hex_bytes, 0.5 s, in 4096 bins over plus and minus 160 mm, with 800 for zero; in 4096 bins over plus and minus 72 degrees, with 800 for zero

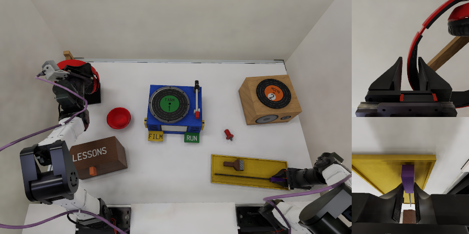R 435 867 103, -17 99 2, -9 0 -100, 18. L -347 661 507, -18 0 98, -75 65 -14, 27. Camera 887, 2 91 41, 100 -2 0

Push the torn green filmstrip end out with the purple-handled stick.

7F880D7F4800800800FFF8078067F8800800800B1B
